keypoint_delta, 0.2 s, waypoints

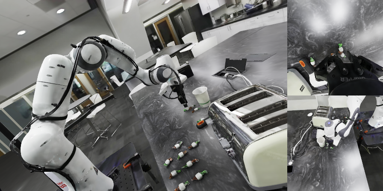R 63 461 832, 1 100 0, 29 0 96, 42. Camera 512, -17 31 93, 88 47 0

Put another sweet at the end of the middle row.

R498500503495499496499500504
